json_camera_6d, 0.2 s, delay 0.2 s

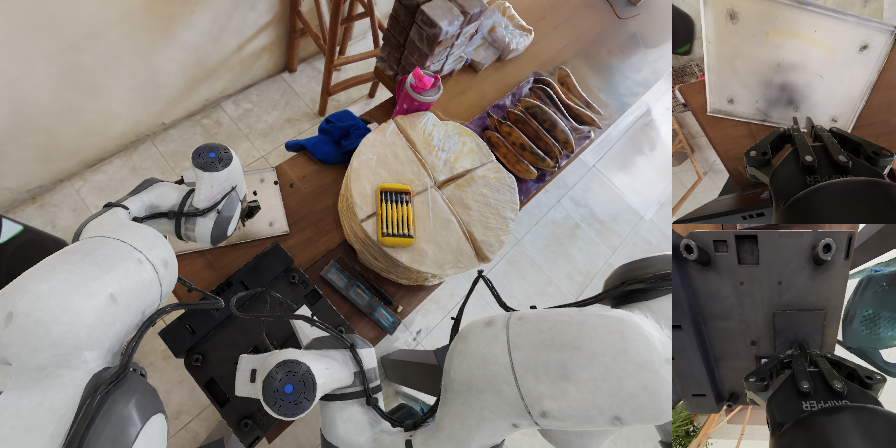R -108 322 732, -15 32 93, 67 73 -15, 12. L -265 -1 880, -16 34 93, 89 -36 28, 19. Camera 914, 15 -34 -93
{"right": {"position": [-0.108, 0.322, 0.732], "rotation": [0.730, -0.602, 0.325, 0.667, 0.730, -0.145], "gripper": 0.012}, "left": {"position": [-0.265, -0.001, 0.880], "rotation": [-0.430, -0.869, 0.246, 0.889, -0.360, 0.282], "gripper": 0.019}}

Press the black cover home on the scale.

{"right": {"position": [-0.109, 0.328, 0.744], "rotation": [0.722, -0.602, 0.341, 0.676, 0.720, -0.159], "gripper": 0.012}, "left": {"position": [-0.264, -0.001, 0.880], "rotation": [-0.437, -0.864, 0.249, 0.886, -0.365, 0.286], "gripper": 0.020}}
